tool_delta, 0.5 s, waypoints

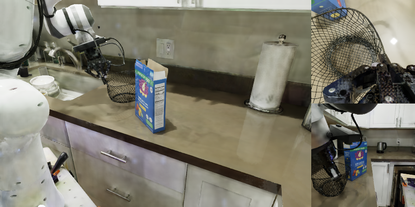R -234 332 881, 37 88 -30, -92 29 -27, 3. Camera 452, 1 45 89, 100 -1 0

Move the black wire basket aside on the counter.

R471479526503495490497
